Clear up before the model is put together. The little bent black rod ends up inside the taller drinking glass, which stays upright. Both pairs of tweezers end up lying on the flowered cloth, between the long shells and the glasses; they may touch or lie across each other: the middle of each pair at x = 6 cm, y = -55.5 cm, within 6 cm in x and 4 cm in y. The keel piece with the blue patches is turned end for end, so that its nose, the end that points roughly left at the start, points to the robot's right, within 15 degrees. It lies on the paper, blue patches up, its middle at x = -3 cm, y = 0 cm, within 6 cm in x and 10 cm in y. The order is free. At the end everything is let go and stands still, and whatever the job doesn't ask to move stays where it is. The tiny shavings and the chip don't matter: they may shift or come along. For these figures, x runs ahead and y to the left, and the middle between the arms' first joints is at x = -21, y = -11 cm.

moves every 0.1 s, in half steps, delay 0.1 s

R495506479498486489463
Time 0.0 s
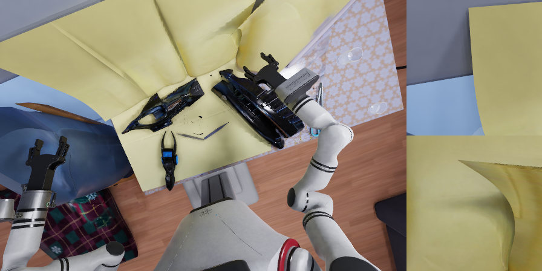C600 R542656287450556566579500561063e576619181 L389625226488557581599503513063e429615134

R491510458497472479463
R490516438495460469474
R490518427494454464493e570476516
R490520425494450461500e571472522
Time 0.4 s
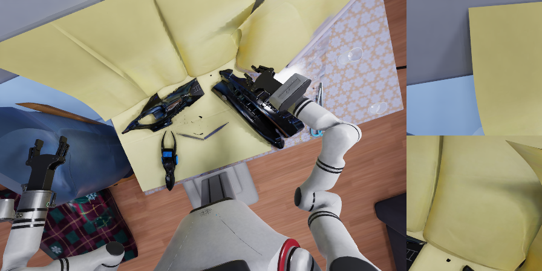C600 R538659275446568550559489580026e583617183 L389625226488557581599503513063e429615134

R498520427494450461500
R494518426494450461500
R490516427496450461500
R490516427496450461500
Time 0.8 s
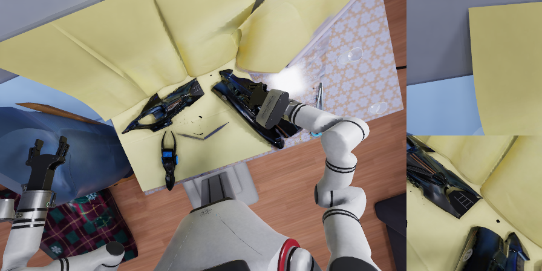C600 R536663259453584528523481595026e591612190 L389625226488557581599503513063e429615134

R492518428494450461500
R489516429494450461500
R489516429496450463500
R491510444497458469500
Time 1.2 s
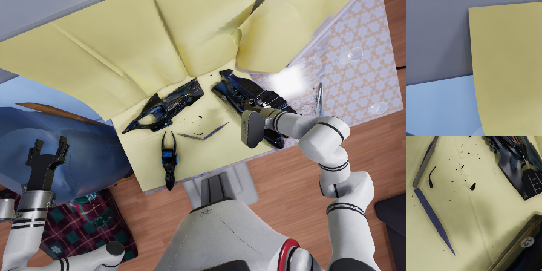C600 R533667244471595511483484597026e590609199 L389625226488557581599503513063e429615134

R495508459498468475500
R497502483500484488500
R499500496
hold
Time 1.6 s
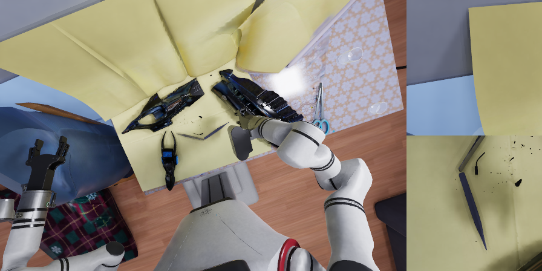C600 R533668238480598506468487594026e586608205 L389625226488557581599503513063e429615134

hold
R480508485499492494500
R461518467498484488500
R428528445495470479500
R412536435494462473500
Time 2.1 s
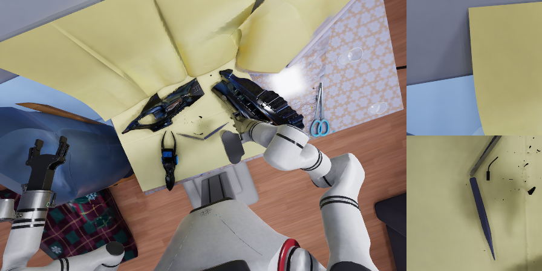C600 R526672232489599503458493590026e579609208 L389625226488557581599503513063e429615134

R420542444497468479500
R443548462498478486500e438494518
R473550481499490494500e478494513
R483546493
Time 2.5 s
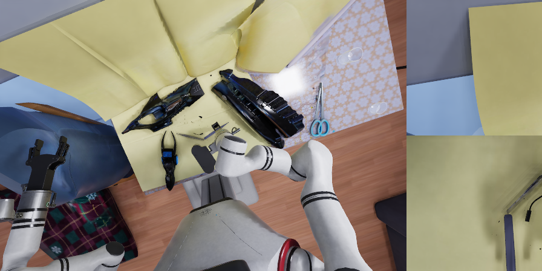C600 R514681224500600500442500582026e565609212 L389625226488557581599503513063e429615134

R498528498
R498510498
hold
hold
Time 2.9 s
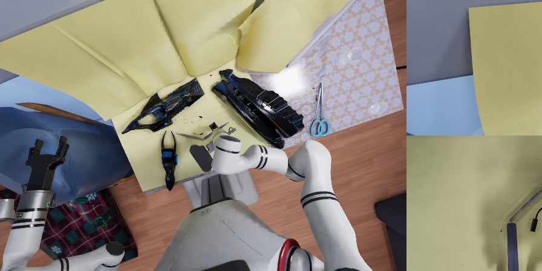C600 R514685224500600500443500582026e565609212 L389625226488557581599503513063e429615134

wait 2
R500502500
R500506500
R500506500
R500506500e506490513
R500506500e506488515
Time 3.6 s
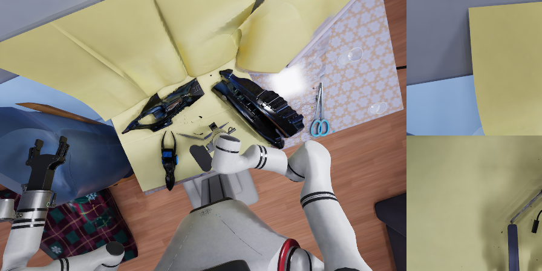C600 R514686223500600499442500582026e565609212 L389625226488557581599503513063e429615134

R503504505
R501506504
R500500500
hold
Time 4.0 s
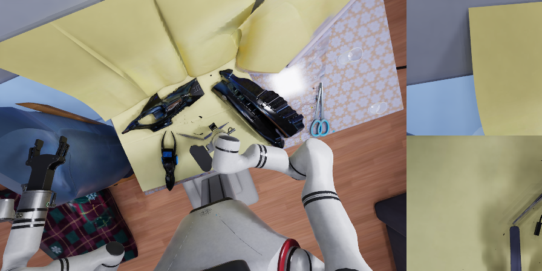C600 R514686223500600500442500582026e565608213 L389625226488557581599503513063e429615134

R500498500
hold
R500502500500500500494
R502504500500500500494
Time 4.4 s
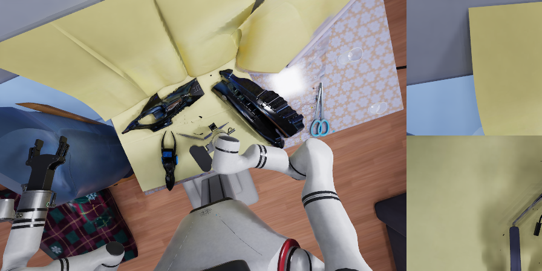C600 R514686223500600500442500582025e565608213 L389625226488557581599503513063e429615134

R502504500500500500490
R500504502500500500493
R500504502e504490513
R499504504e504488515
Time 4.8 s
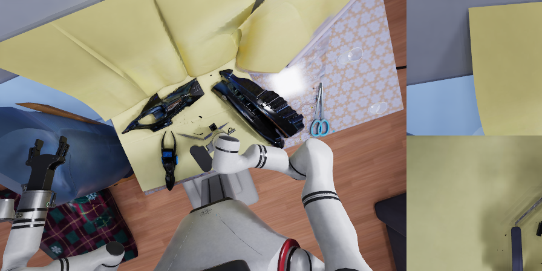C600 R514687223500600499442501582013e565608214 L389625226488557581599503513063e429615134

R499504504500500500493
R497504504500500500494
R497504506
R497504506
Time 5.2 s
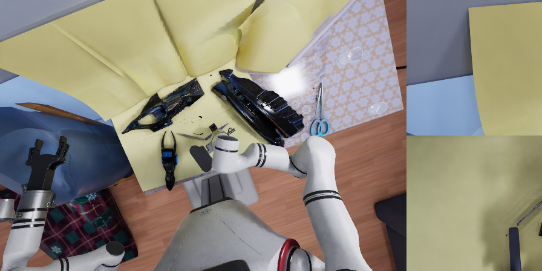C600 R514687222501600499442502581010e565607215 L389625226488557581599503513063e429615134

R497502506
R497502506
R497504506
R497504506
R497502506
R497502506
R499474506
R499446506
R529418521502518500500
R559404538502536500500
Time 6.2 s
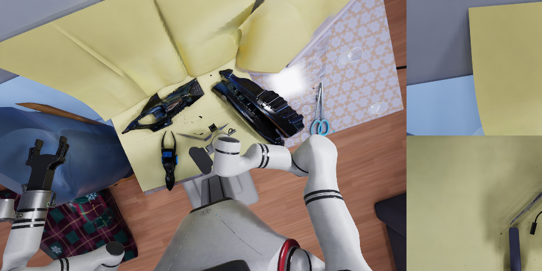C600 R515677223499600499446500584010e568605217 L389625226488557581599503513063e429615134

R592422556500546498500
R607446562500550498500
R620474569501554496500
R622494569501552496500e593466491
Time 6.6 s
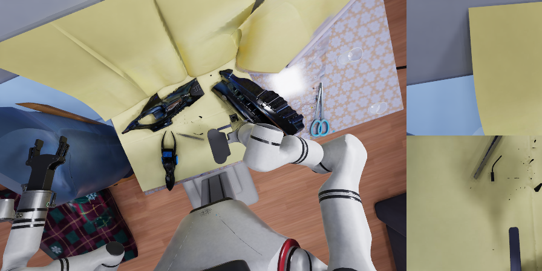C600 R534665236499600500478500598010e580600219 L389625226488557581599503513063e429615134

R622502569498552498500e589464486
R622498571500552498500
R622498571500552498500
R618498568500552500500
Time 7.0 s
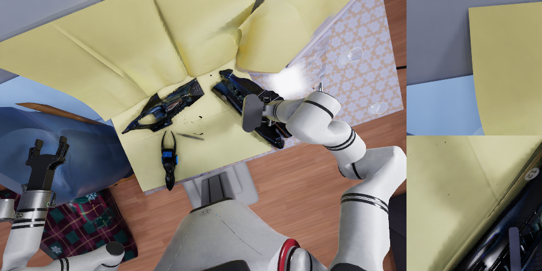C600 R558666250500600499514501599010e594595216 L389625226488557581599503513063e429615134

R618504568502554500500
R616508568500556498500
R592546554500542498500
R564580543502524498500
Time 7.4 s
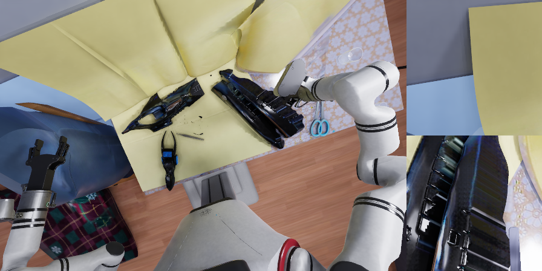C600 R580670263500600500549500587010e599592215 L389625226488557581599503513063e429615134

R528582517500510500500
R505564505
R491544505
R495532503
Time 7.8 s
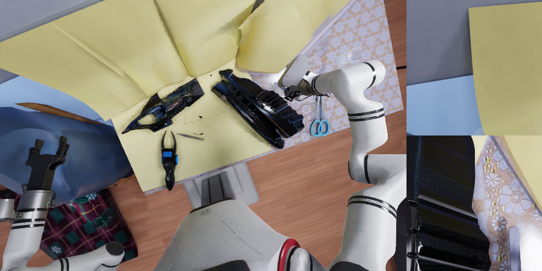C600 R584684264500600499553500585010e597594214 L389625226488557581599503513063e429615134

R495514503502500502510
R496502501502500502510
R498498502500500500508
hold
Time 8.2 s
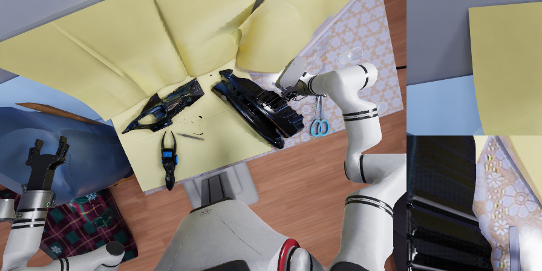C600 R584686265500600500552500585019e596595214 L389625226488557581599503513063e429615134

hold
hold
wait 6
R500474498
R500448498
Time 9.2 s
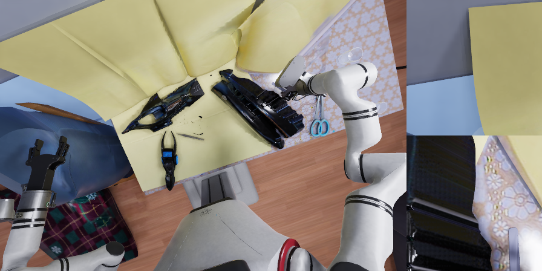C600 R583685265500600499552501585020e596595215 L389625226488557581599503513063e429615134

R483416491
R465400478500498500500
R428428458500492500500
R408466442500488500500
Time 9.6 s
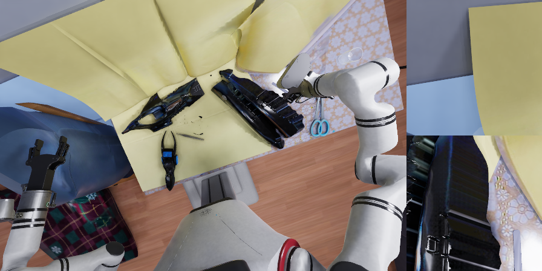C600 R575667261500600500552500585020e598593215 L389625226488557581599503513063e429615134

R387492433500486502500
R385498434500488500500
R383502434500486500500
R381500436500486502500
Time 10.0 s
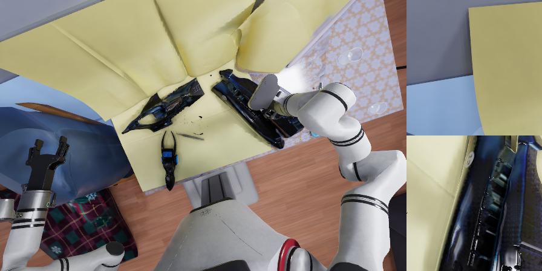C600 R553666247500600500545500589020e590598216 L389625226488557581599503513063e429615134

R383500436500488502500
R381500436500488502500
R379500435500486502500
R379498435500486502500e409500521
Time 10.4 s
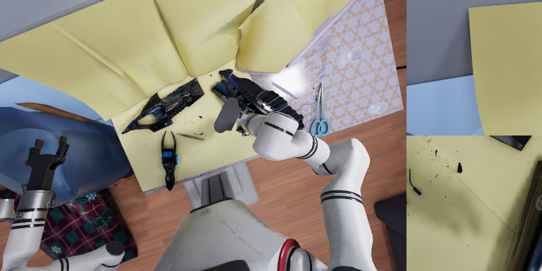C600 R530666234500600500539500592020e574603218 L389625226488557581599503513063e429615134

R385498436500488500500e411490522
R390498441500486502500
R418498456500490502500
R446498471502494502500
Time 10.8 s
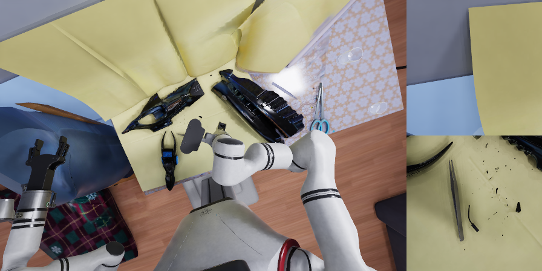C600 R510666223500600499532501595020e559602221 L389625226488557581599503513063e429615134

R476500488e486484514
R491500494e499484516
R499498504
hold
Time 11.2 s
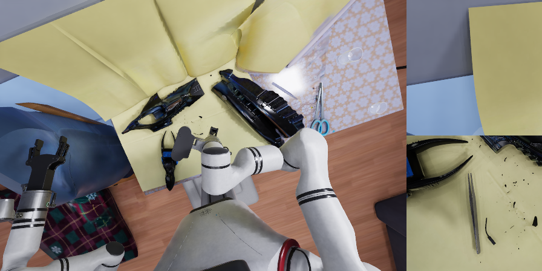C600 R507666221500600500531500595020e555601222 L389625226488557581599503513063e429615134

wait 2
R474510498500498500500
R450518494500494500500
R412530483500490502500
R390540478500488502500e410472491
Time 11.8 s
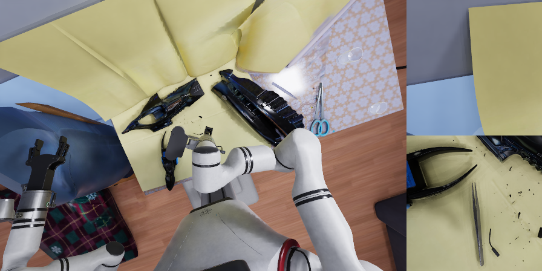C600 R498670221501600500529500596020e548599221 L389625226488557581599503513063e429615134

R406548478500488502500e424474492
R434548485500492502500
R469550491
R483550491
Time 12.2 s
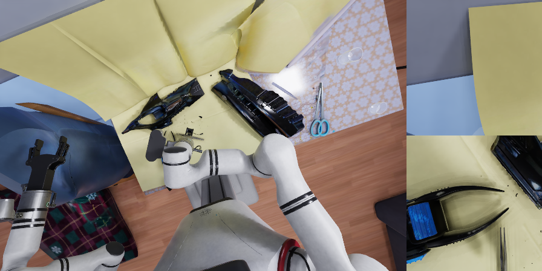C600 R484680218500600500523500597020e537596219 L389625226488557581599503513063e429615134

R497530495e494496501
R499510494e497490508
hold
hold
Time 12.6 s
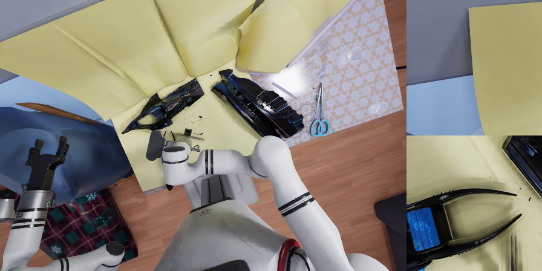C600 R484684217500600500523500597020e536596218 L389625226488557581599503513063e429615134

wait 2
R498510500
R500522500
R500518498500498500493
R501510496498498500493e494486509
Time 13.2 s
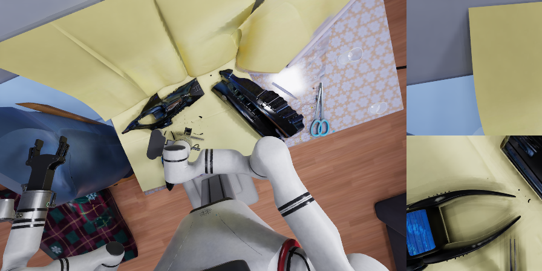C600 R483686218499600500523500597018e536596218 L389625226488557581599503513063e429615134

R498506498500500500488e494480513
R499502504500502500491
hold
hold
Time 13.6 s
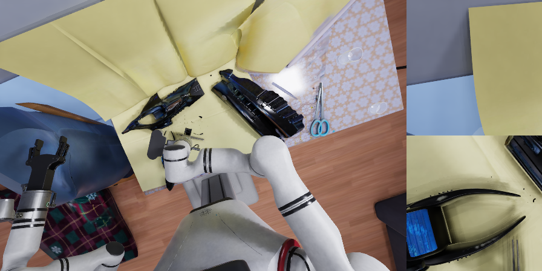C600 R483687217499600500523500597009e535594220 L389625226488557581599503513063e429615134

hold
hold
R504472503
R506442503
R535416520502504500492
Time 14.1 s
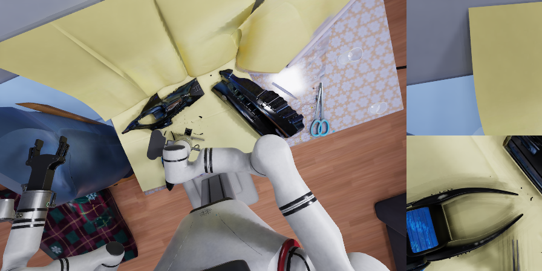C600 R484682217499600499523501597009e538593223 L389625226488557581599503513063e429615134

R567406537502508498492
R602430559500512498492e592470554
R615454566500512498492e611478543
R628480570500514498492
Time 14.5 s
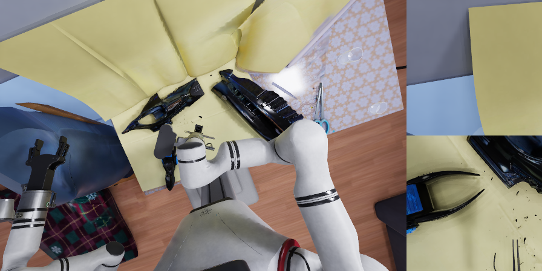C600 R500667226499600500529500596008e552588230 L389625226488557581599503513063e429615134

R625496567500512498492
R629502566500514498492
R625500565500514500492
R627500566500514500492
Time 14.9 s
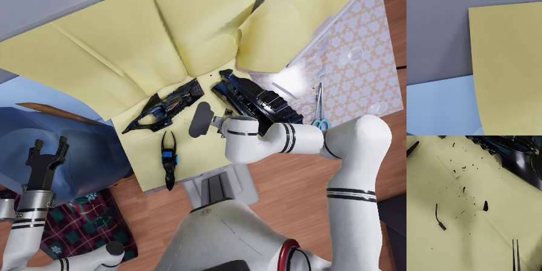C600 R525666240499600500535500594008e576585231 L389625226488557581599503513063e429615134

R627502564500514500492
R625502563500514498492e587486466
R627500564500514498492e573488465
R626502559500514500492
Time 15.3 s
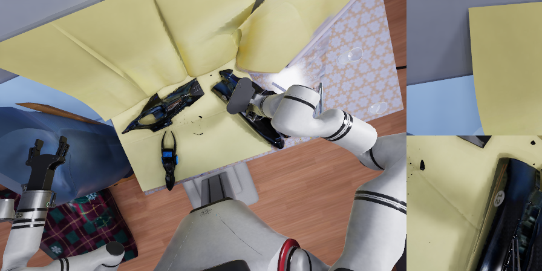C600 R549666253500600500542500591008e593581226 L389625226488557581599503513063e429615134

R626502559500516500492
R624502561500514500492
R621504563500514500492
R601542551500512500492
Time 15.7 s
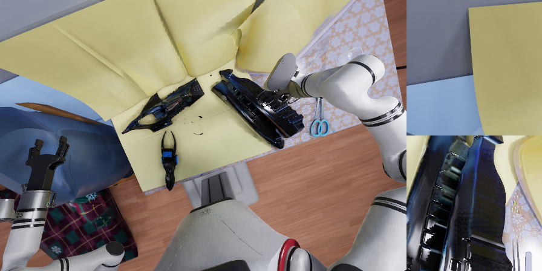C600 R575667266500600500549500587008e601579222 L389625226488557581599503513063e429615134

R579578539500510500492
R534584514
R504570503
R486550500
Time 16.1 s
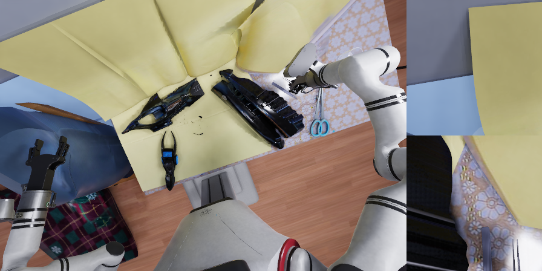C600 R585681271500600500553500585008e599582222 L389625226488557581599503513063e429615134

R494536497
R494518499500498500514
R494508499500500500510
R496502499500500500508
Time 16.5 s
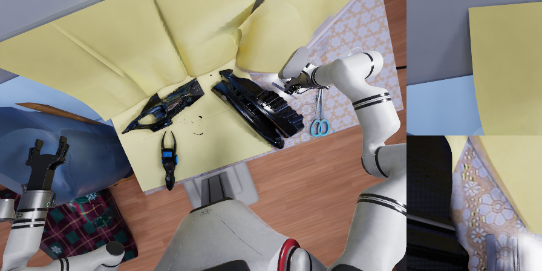C600 R585685271500600500553500585014e597585222 L389625226488557581599503513063e429615134

R496502499
R496502499
R496502499
hold
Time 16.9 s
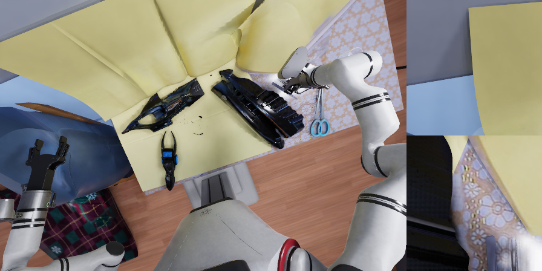C600 R585685271500600500553500585018e597584222 L389625226488557581599503513063e429615134

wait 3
R500474500
R500446500
R484416489500498500500
R468400474500494500500
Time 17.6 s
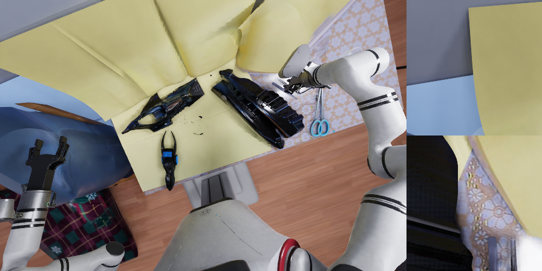C600 R582676270500600500553500585018e599581222 L389625226488557581599503513063e429615134

R432428456500486500500
R414462441500480498500
R396488432498476500500
R391498433498478500500
